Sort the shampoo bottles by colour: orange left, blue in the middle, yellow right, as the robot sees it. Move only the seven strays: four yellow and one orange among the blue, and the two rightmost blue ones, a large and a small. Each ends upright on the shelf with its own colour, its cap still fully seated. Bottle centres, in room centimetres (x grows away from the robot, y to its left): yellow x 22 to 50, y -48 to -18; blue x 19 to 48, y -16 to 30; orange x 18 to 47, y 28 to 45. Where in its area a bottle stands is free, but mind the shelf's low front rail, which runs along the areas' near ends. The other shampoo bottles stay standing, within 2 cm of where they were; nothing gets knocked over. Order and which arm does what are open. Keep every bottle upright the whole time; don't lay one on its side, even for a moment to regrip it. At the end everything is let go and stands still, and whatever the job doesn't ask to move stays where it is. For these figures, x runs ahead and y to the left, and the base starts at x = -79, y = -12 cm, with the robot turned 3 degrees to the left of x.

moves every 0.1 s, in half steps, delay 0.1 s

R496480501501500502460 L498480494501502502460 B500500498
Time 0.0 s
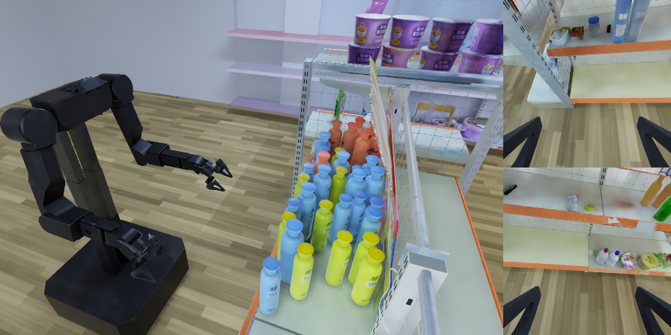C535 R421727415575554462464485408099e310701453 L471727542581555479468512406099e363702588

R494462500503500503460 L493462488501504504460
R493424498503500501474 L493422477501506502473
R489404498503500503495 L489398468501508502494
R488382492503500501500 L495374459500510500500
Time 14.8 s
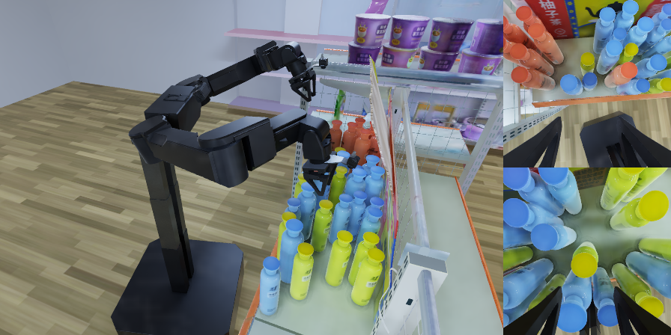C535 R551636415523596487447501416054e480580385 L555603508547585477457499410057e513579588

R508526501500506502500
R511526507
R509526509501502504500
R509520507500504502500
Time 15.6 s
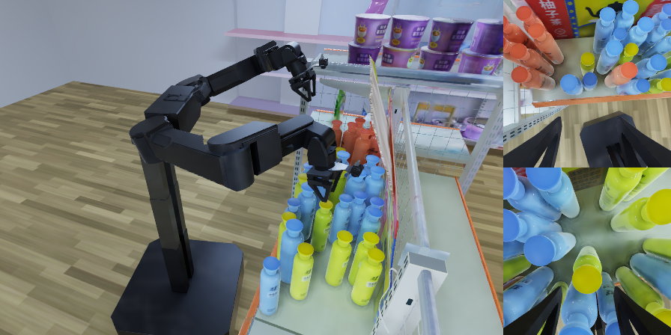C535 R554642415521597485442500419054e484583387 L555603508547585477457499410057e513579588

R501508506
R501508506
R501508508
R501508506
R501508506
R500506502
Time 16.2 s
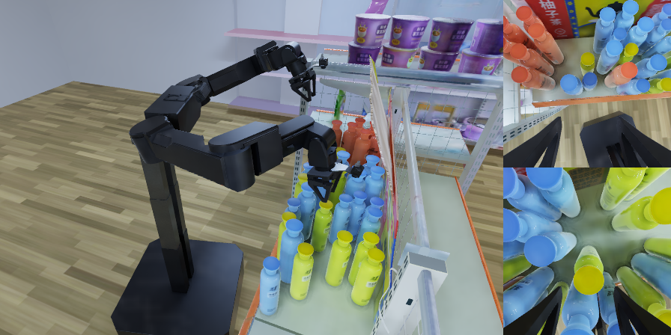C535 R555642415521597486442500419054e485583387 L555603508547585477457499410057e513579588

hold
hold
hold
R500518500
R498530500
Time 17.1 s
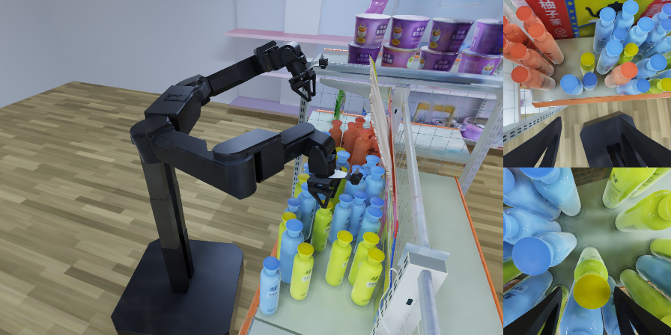C535 R555649416521597486442501419054e486588387 L555603508547585477457499410057e513579588

R495516497
R495516497
R495516497
R495514497
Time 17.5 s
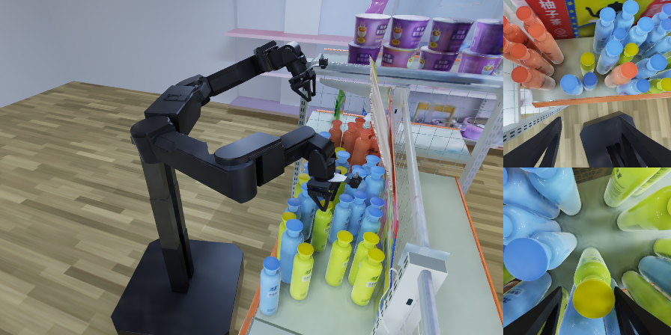C535 R555652416521597486442501419054e487591387 L555603508547585477457499410057e513579588

R494508497
R494502497
R495498497
R495498497
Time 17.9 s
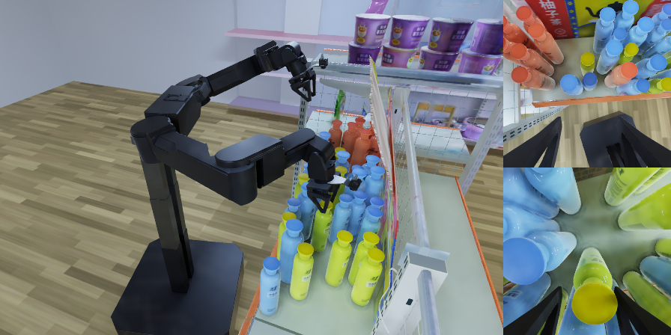C535 R555653416520597486442501419054e487592386 L555603508547585477457499410057e513579588

R495498497
R495498495
R497498494
R497498496
hold
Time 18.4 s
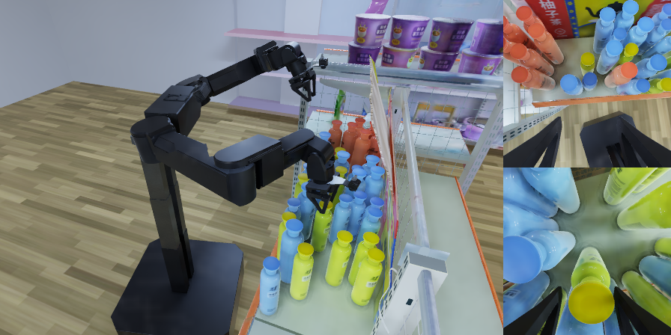C535 R555653416520597486442501419054e487592386 L555603508547585477457499410057e513579588

hold
hold
hold
R500500500498502500460
R500500500498502500460
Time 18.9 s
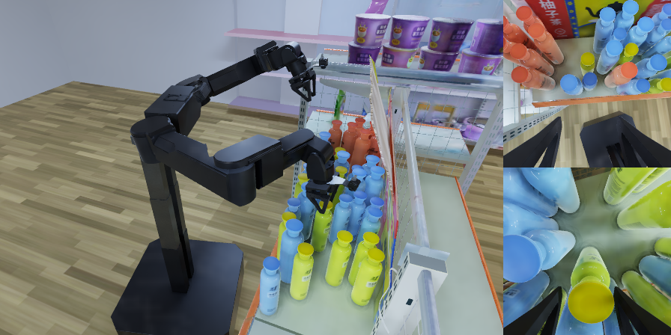C535 R554653415520597486441500419039e487592386 L555603508547585477457499410057e513579588

R503500504500500500461
R503500504500498500463
R502500502500500500463
R500500500498502500463
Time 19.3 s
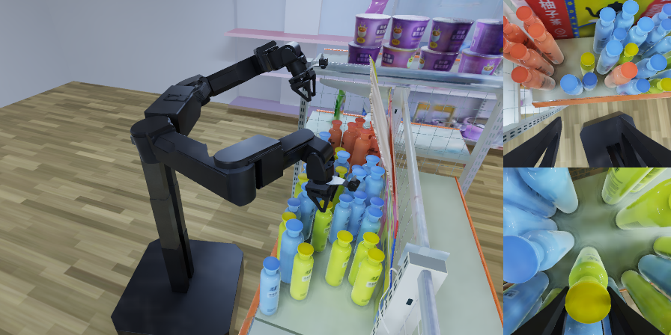C535 R554653415520597486441500419039e487592386 L555603508547585477457499410057e513579588

R500486500
R502470500
R504454499
R508442501
R508458503
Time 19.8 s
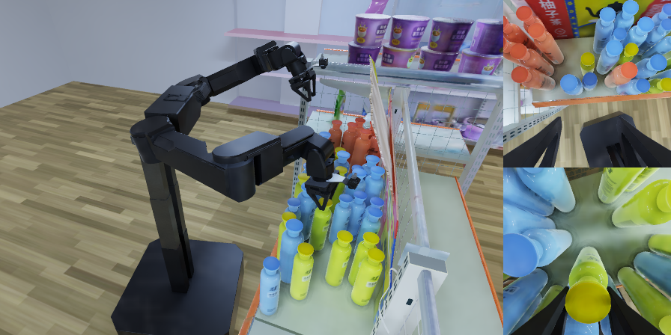C535 R553648415518597486441499420039e486588386 L555603508547585477457499410057e513579588

R508478503
R506492501
R506494501
R506492501
R504492501
R504492501
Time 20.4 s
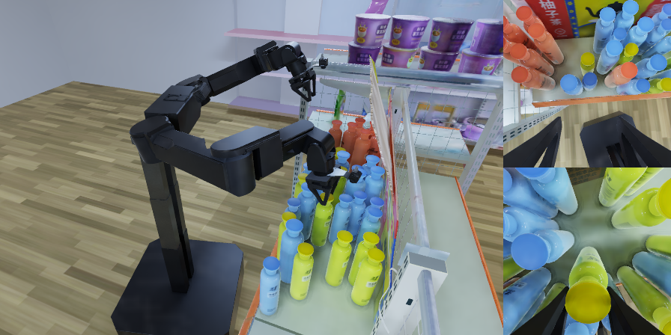C535 R554646415519597485441500419039e486586387 L555603508547585477457499410057e513579588

R504492499
R504494499
hold
hold
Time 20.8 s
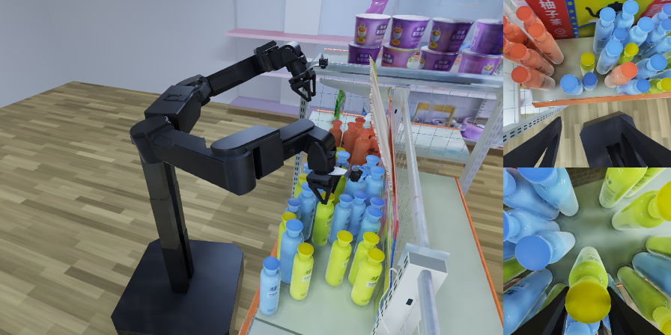C535 R554645415520597485441500420039e485585387 L555603508547585477457499410057e513579588

hold
R495496491500484500490
R491494479500468500490
R483488462500466498490
R476492455500468500490
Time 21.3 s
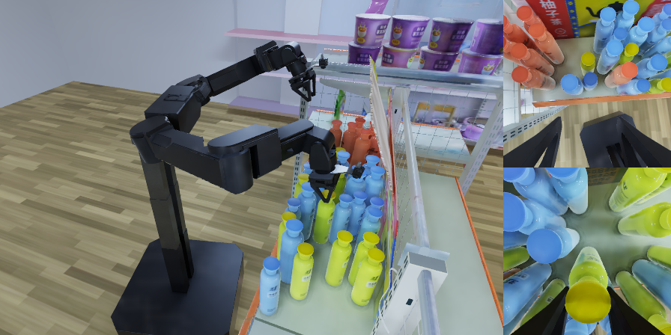C535 R555644414523597490458500409039e482584385 L555603508547585477457499410057e513579589

R473496461500468500490
R475498465500466500490
R473500463500466500490
R470502460500468500490
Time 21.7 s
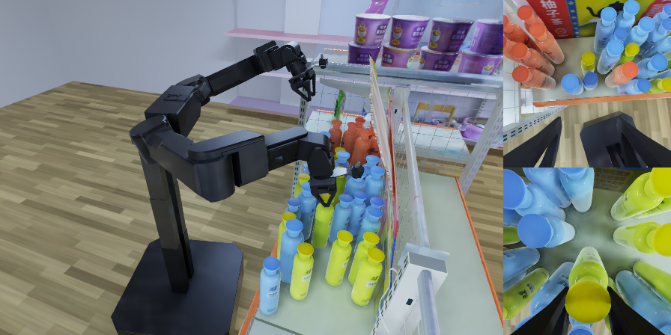C535 R552643408525597496484500401039e472583378 L555603508547585477457499410057e513579589

R466506458500466500490
R466510456500466500490
R468520456500474502490
R473526461500484500490
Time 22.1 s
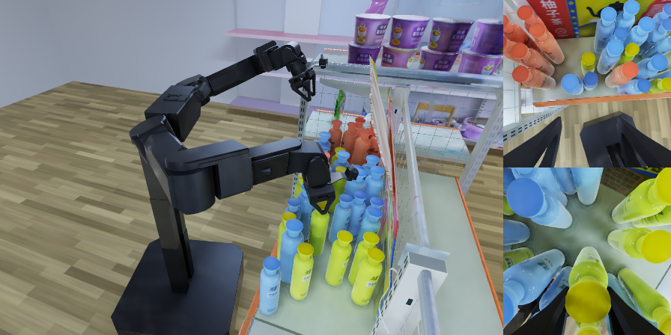C535 R546644402525597502511500401039e463585372 L555603508547585477457499410057e513579589

R477526467500490500490
R483524476502494502490
R488526483
R492532487e498504498
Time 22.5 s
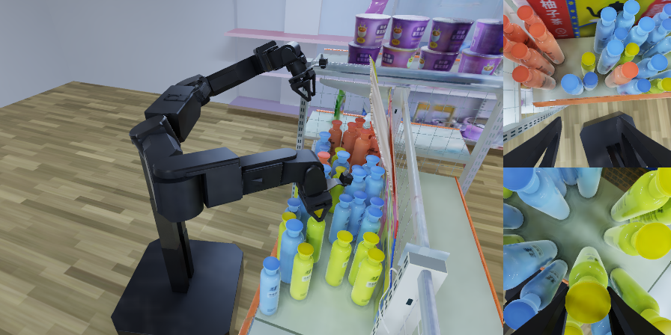C535 R544646399526597504517499402039e459587369 L555603508547585477457499410057e513579589

R490534487e498506498
R488530487
R495518493
R493524493500500502490
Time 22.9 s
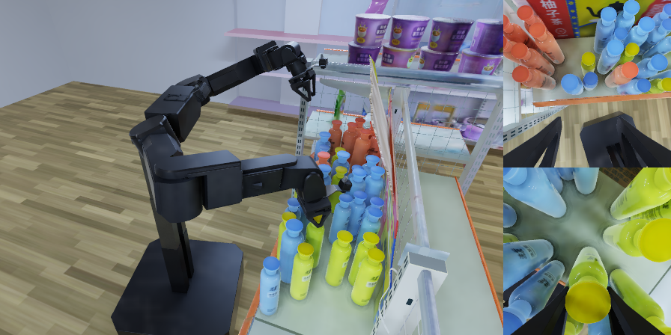C535 R544650398525597503517499401039e460587370 L555603508547585477457499410057e513579589

R491526493
R491522491
R491518491
R491514491
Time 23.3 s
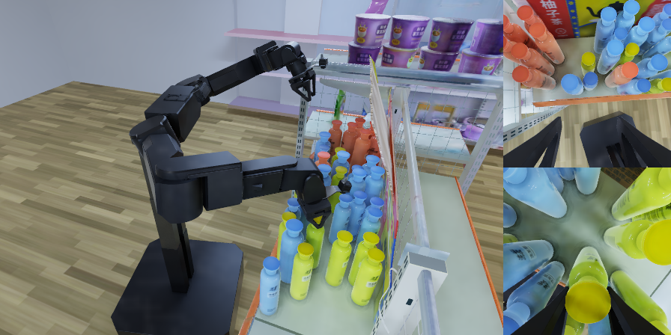C535 R544651398525597504518499402039e460587369 L555603508547585477457499410057e513579589

R491514491
R491514491
R491514491
R491512495
R496506499
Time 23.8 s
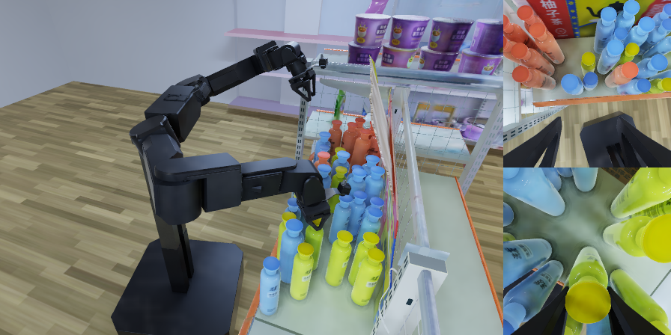C535 R543653397525597504517499401039e460588369 L555603508547585477457499410057e513579589

hold
hold
R498502502500500500516
R500502500502500500516
R500500500502500500515
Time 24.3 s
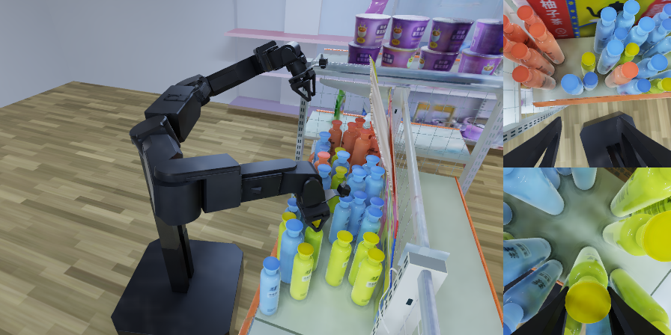C535 R543653397524597504517499401045e459588369 L555603508547585477457499410057e513579589

hold
hold
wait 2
R500478500 L502512488
R500454500 L507524477
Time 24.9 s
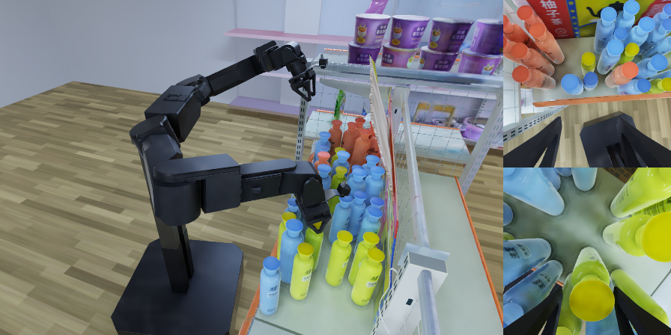C535 R543653397524597504517500401053e459588369 L555603508547585477457499410057e513579588

R497432490499504496500 L509534464502502502500
R493414481499508492500 L511546462503504504500e512494468
R494438483501506494500 L511536476e502484482
R487458480503508490500 L510528487
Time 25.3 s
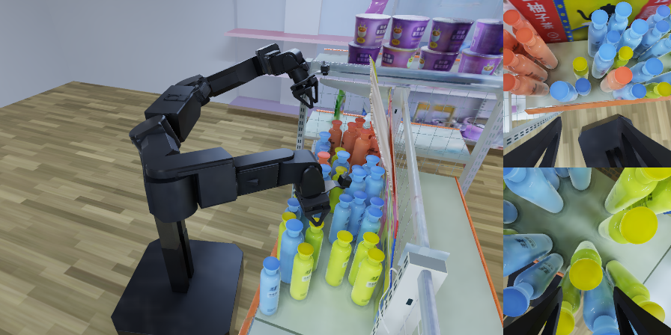C535 R541643394524597503514499401053e455586368 L556609502546586476455499411057e516579584

R476466473500514488500 L512514472
R467462464502516482500 L511528460500502500500
R467466466499514480500 L513538460e514498466
R463476467500514482500 L516550466501502504500e514502466
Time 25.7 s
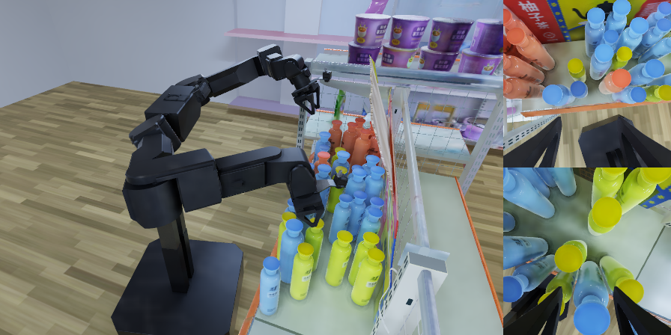C535 R536638388532595501503500400053e446587365 L558612497548584475454500411057e517578580

R464480469500514484500 L514542470
R463484467498516482500 L516534466500500502500
R464486469498516482500 L513544462501502504500
R460492471498516484500 L515546464
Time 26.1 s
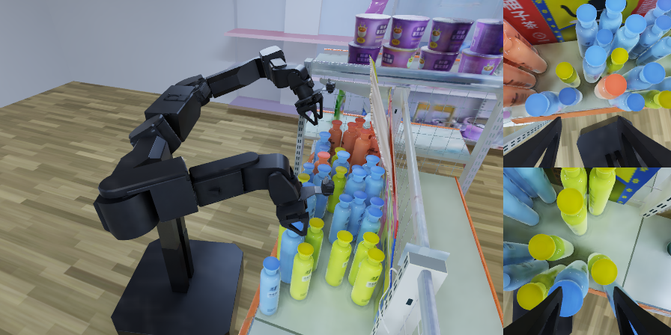C535 R529636379541591495489500401053e434592362 L560619490546585476453500412057e520579573

R464494469496516484500 L515544464500502502500
R462498471496516484500 L513544464
R462502473496516482500 L514548466
R476500489499508490500 L509534479
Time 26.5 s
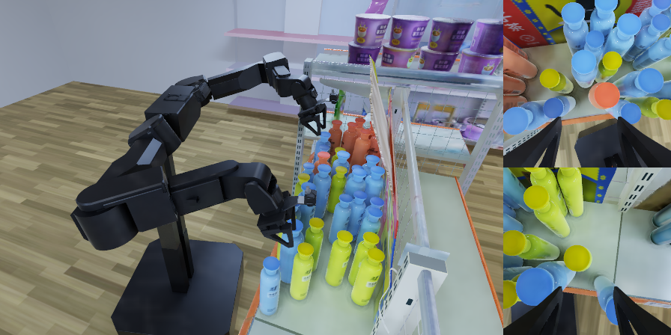C535 R520637369551585485473499404053e422597360 L562626482546585474452500413057e523584567

R479502493499506492500 L510530481500500502500
R482500486494510489500 L510528481
R476506487496510488500 L509534479501502504500
R485504496499506492500 L506528487
